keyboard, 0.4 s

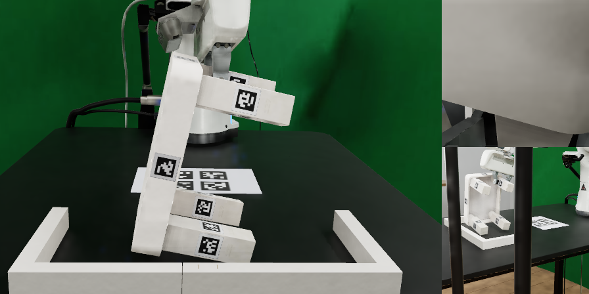R -2 78 647, 3 97 -26, -15 26 95, 31. Camera 276, 1 24 97, 100 -3 0

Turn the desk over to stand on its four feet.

> d17 w3 k1 j12 x31
